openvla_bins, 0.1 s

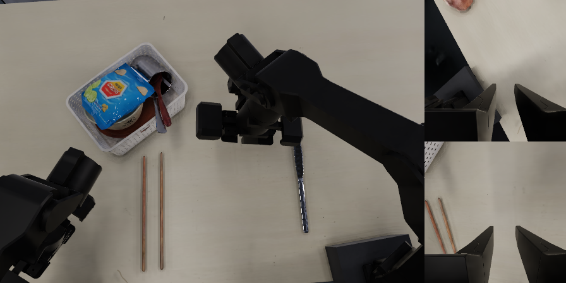R 48 -4 688, -23 34 91, 97 7 22, 22. L -283 178 598, -40 40 82, 43 -71 56, 19. Camera 769, 0 -26 -96

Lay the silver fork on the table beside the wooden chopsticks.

104 124 116 131 115 133 68 128 128 128 128 128 128 57
